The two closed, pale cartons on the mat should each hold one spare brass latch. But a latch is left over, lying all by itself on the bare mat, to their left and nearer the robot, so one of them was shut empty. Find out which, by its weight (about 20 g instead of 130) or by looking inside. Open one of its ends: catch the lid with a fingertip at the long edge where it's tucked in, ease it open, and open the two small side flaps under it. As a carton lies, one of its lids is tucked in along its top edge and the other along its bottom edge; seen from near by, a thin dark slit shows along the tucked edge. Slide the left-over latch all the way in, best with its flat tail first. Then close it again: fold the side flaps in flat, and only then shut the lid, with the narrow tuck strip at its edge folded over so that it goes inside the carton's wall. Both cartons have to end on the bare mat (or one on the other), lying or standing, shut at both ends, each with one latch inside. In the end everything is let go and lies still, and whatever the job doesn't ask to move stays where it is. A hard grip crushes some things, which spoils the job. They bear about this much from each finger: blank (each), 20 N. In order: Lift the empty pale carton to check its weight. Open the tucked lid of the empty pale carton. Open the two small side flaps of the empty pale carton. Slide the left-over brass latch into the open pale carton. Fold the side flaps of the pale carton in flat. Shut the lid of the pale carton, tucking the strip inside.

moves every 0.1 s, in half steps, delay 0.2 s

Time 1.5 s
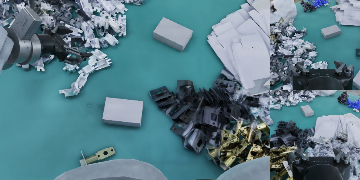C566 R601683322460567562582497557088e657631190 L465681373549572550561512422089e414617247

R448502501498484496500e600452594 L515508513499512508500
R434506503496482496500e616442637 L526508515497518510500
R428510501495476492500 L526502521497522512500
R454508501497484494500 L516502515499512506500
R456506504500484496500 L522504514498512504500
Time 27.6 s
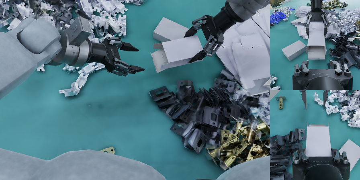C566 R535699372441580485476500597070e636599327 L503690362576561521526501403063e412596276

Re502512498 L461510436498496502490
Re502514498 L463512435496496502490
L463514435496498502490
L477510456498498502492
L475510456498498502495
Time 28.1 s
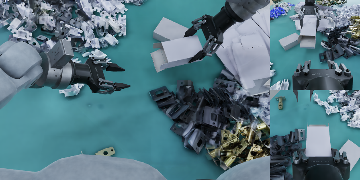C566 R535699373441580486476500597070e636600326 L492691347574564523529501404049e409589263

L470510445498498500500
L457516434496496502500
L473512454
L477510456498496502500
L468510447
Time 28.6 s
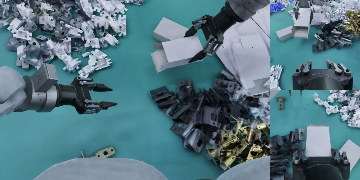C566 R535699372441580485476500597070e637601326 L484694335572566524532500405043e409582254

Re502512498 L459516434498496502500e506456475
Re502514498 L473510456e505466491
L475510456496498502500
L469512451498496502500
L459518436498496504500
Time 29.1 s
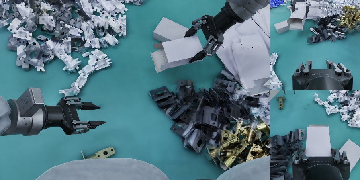C566 R535699372441580485476500597070e637602326 L476696324570567526535501406043e410575248

L473512454
L476514458496498500500
L469520449498496502500
L456526438496496504500
L471518457
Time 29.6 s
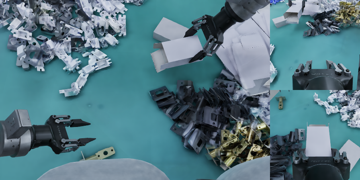C566 R535699372441580485476500597070e637602326 L469699312568568528537501407043e411570245

L474516466498498502500
L476518466
Re500512498 L476518464498496500500
Re502512498 L481514472
L483512476
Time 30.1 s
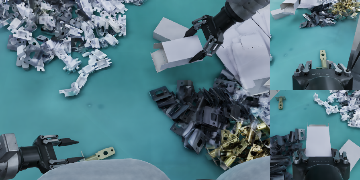C566 R535699372442580485476500597070e637602326 L462704302566570528539501408043e412567244

L488510483
L490508485
L495508486500500502500
L493508487
L495506486
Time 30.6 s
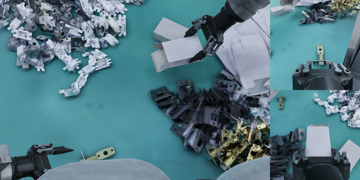C566 R535699372441580485476500597070e637603325 L458706298565570529540501408043e412567244

L493506487
L493506487e501506486
L495504490e501506486
hold
hold
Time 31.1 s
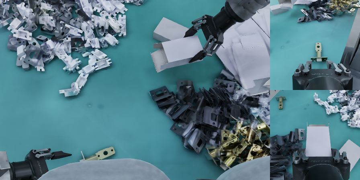C566 R535699372441580485476500597070e637604325 L457707295565570529540501408043e412568243

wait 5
L508518503498498500500
L515532505
L519532506
L510526503
L508522503
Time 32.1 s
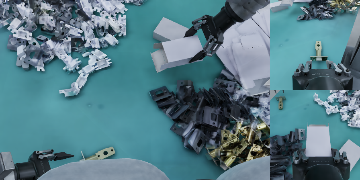C566 R535699372441580485476500597070e637604325 L458711295564571529541500409043e411570245

L506516503
L506512503
L509512505
L511512505
L511512505
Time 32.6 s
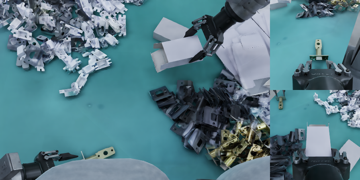C566 R535699372441580485476500597070e637604325 L460715296564571529541500409043e410574248

L509510505
L506506503
Le499504492
Le499504492
hold
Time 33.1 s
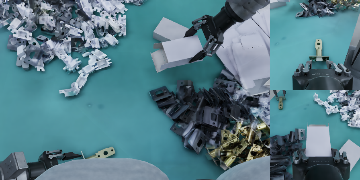C566 R535699372441580485476500597070e637604325 L462718297564571529541500409043e410576250

hold
hold
L500500500500498500494
L500500500500498500494
L500500498500500500488
L500500500500500500488
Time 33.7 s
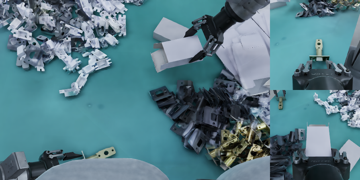C566 R535699372441580485476500597070e637604325 L462718297564571529541500409040e410576249

L500500500500500500488
L500500500500500500488
L500500500500500500488
L500500500500500500488
L500500500500500500490
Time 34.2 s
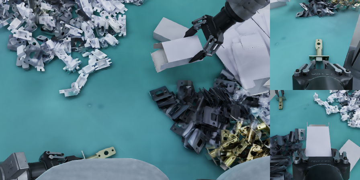C566 R535699372441580485476500597070e637604325 L462718297564571529541500409020e410576249

L500500500500500500494
L500500500500500500494
L502486502500500500494
L506474503500500500504
L517454524
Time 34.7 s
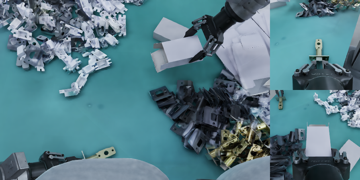C566 R535699372441580485476500597070e637604325 L462717297564571529541500409018e410576248

L526442540502502498500
L528444555504504498500
L526456562502506498500
L524464562
L523470564502506500500
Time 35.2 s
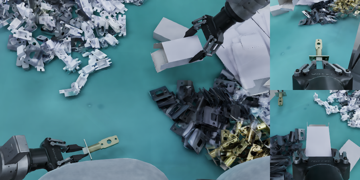C566 R535699372441580485476500597070e637604325 L465707304565571528540499408018e411572243

L525472566502506500500
L524472574504506500500
L515482547
L515482547502504498500
L518480556
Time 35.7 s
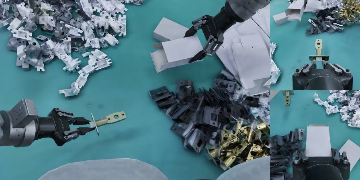C566 R535699372441580485476500597070e637604325 L470700319566571526536500407018e410575245

L522474576502506500500
L513484545
L513486549502504500500
L518486556500504500500
L526476576504506498500
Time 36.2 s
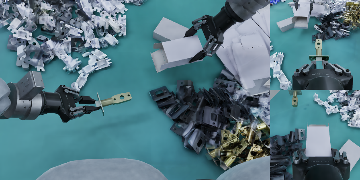C566 R535699372441580485476500597070e637604325 L474696331566571523533500406018e409580250

L513486547
L513492549502504500500
L518492558
L528484576502506500500
L527492568502506500500
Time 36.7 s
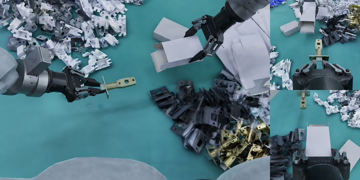C566 R535699372441580485476500597070e637604325 L478694344568571520529500404018e409586259

L530498557
L527500544502504500500
L517498528
L518500520
L520504514
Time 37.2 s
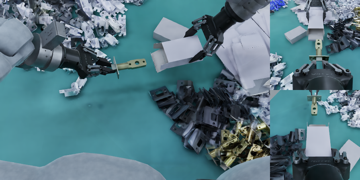C566 R535699372441580485476500597070e637604325 L485693358568571518525501403018e411592270

L525504513e505522512
L519502512e503520510
L517502508
L513502507
L513502507
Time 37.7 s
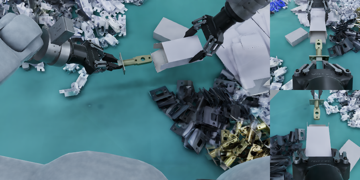C566 R535699372441580485476500597070e637604325 L489694361568571518525501403018e411596273

L515504507
L517504506
L512502503
L506500501
hold
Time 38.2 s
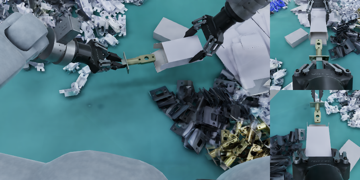C566 R535699372441580485476500597070e637604325 L491694362568571519525501403018e412597274

hold
hold
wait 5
L525502506
L549502511
L565500511
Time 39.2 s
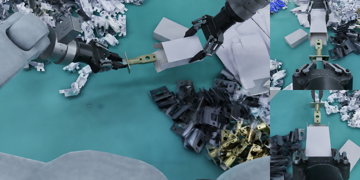C566 R535699372441580485476500597070e637604325 L492695362568571519525501403018e412597275

L564498516
L562498516
L562498516
L552500513500500496500
L541500510
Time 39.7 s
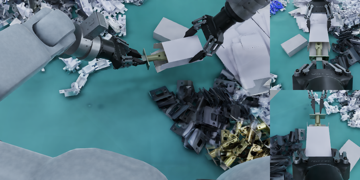C566 R535699372441580485476500597070e637604325 L507696366568571518525501403018e415602282

L531504509502500496500
L533506509e509524509
L527506505500500496500e509522507
L523502506
L519502506
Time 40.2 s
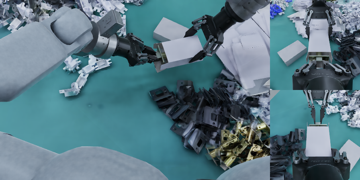C566 R535699372441580485476500597070e637604325 L517697368571568519525501403018e418606287

L523500506
L523500506
L523500506
L513498505
L504498502
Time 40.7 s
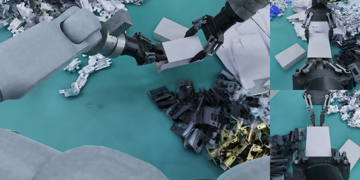C566 R535699373442580486476500597070e638604325 L522698369571568519525500403018e420609289

L500498502502500498514
L500498502502500498512
L500498500500500500509
hold
hold
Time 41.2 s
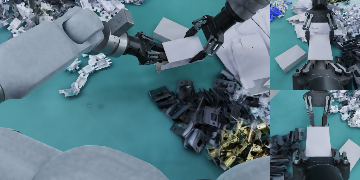C566 R535699372442580485476500597070e638604325 L523698370571567519525501403028e420610290

hold
hold
L483496496
L471494493502500498500
L465496493
L473500491500500498500
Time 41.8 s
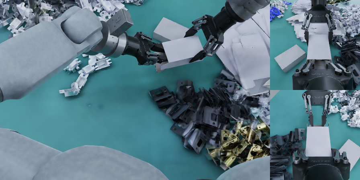C566 R535699373442580486476500597070e638604325 L522697369572567519525501403029e419609289

L485500493
L486504497498500500516
L484504498500500498516
L480502498500498498511
L479506494500498498500
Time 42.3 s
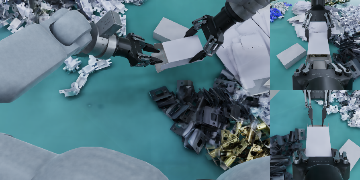C566 R535699373442580486476500597070e638604325 L517695368573565519524501403038e418607286

L483504496
L483506496
L488504497500500500540
L494504499498500500540
L494506499498498500540
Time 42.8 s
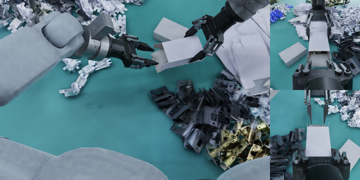C566 R535699373442580486476500597070e638604325 L514695368575564520524501403049e416606284

L496504500500498500528
L498504500500500500516
L498504498500500500507
L498504500
hold
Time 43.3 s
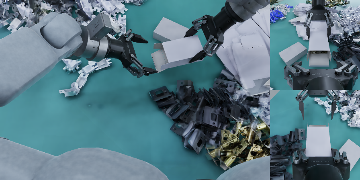C566 R535699373442580486476500597070e638604325 L513695367575563519524501403101e416606284

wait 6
L510502501
L519504504
L522504502
L518502502500500498500
L514500501
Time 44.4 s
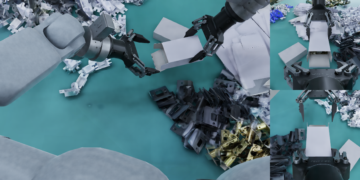C566 R535699373442580486476500597070e638604325 L515696368575563520525501403101e417607285

L508502501500500498494
L504504502500500500494
L502502500500500500488
L500502498500500500488
L500500498500500500488
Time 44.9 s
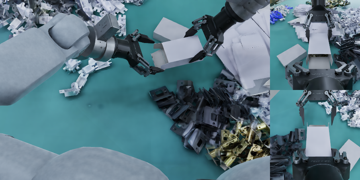C566 R535699373442580486476500597070e638604325 L518697369576562520524501403096e418608286

L500500498500500500488
L502500500500500500488
L500500500500500500488
L502500500500500500488
L506500501498500500488
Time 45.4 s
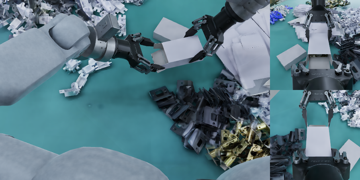C566 R535699372442580485476500597070e638604325 L518697369576562520525501403075e418608286

L508500501498500500488
L510498503500500500488
L508496503502500500488
L506496501502500498488
L506496499500502498488
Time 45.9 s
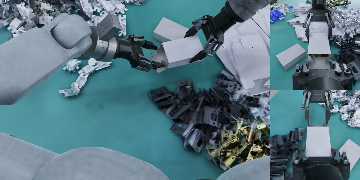C566 R535699373442580486476500597070e638604325 L519697369575563520525501403057e418609286

L504496500500502498488
L504496500500500500491
L502498502500500500495
hold
hold
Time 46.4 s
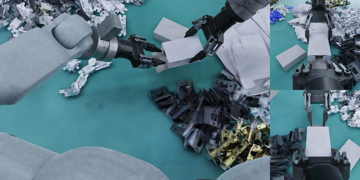C566 R535699372442580485476500597070e638604325 L520697369576563520525501403040e418609287

hold
hold
L481498494502500496500
L463498490501500492500
L444512488
L445520490500498496500
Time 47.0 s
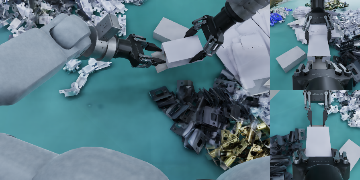C566 R535699372442580485476500597070e638604325 L518696368578560520524501403039e418608286

L467540491
L483562496
L512558501
L525548506
L517518504
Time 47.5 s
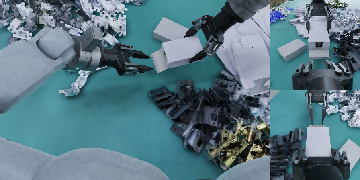C566 R535699372442580485476500597070e638604325 L511704367579558520524501403039e417609284

L502496498
L492482499
L492474499e490494483
L496472500e492494483
L500472500
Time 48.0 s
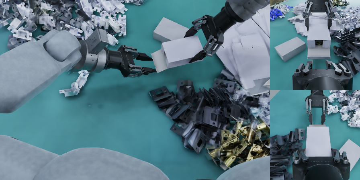C566 R535699372442580485476500597070e638604325 L513705367579558520525500403039e419611286

L506472497
L506470501
L512472503
L514476503
L514482503
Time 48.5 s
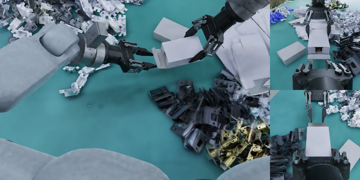C566 R535699373442580486476500597070e638604325 L514699367579558520525500403039e417609283

L511486505
L511488505
L511490505
L513492505
L513494505
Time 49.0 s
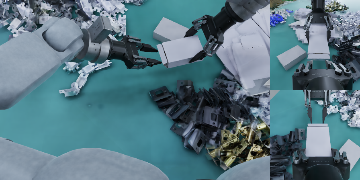C566 R535699373442580486476500597070e638604325 L517695368579558520525500403039e417609284

L510494503
L510496503
L508496503
L510496503
L508496503
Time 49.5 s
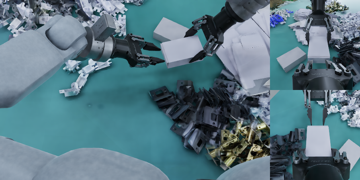C566 R535699373442580486476500597070e638604325 L519694368579558520525500403039e418609284

L506496501
L506496501
L504496502
L504496502
L504496502
L504498502
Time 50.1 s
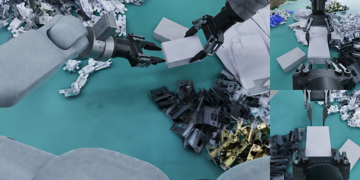C566 R535699373442580486477500597070e638604325 L519694369579558520525500403039e418609285

hold
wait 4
L488496497
L473492493
R491502493 L446488485
R487504487500502500500 L424492482
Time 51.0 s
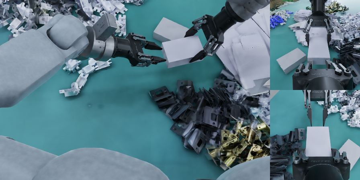C566 R535699372442580485476500597070e638604325 L519693369579558520524501403038e417609284

R487504487500504500500 L428498483
R478506478500508500500 L430500483
R469508471500510500500 L426496479
R462508460500508500500 L414496483
R473506473500506500500e505524491 L438500488
